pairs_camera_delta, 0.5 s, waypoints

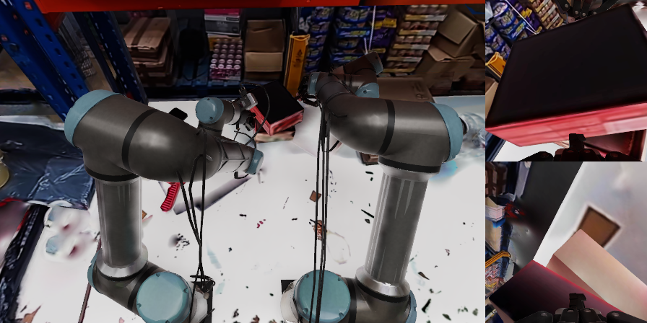R 206 -248 1165, -77 27 58, 40 91 10, 0. L 36 -173 1113, 44 -8 90, 46 88 -14, 0. Camera 950, -1 -54 -84

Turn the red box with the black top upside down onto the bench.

R: position x=-6 y=+2 z=-4 rotation rx=+0.0 ry=+0.0 rz=+0.1 | L: position x=+6 y=-2 z=+3
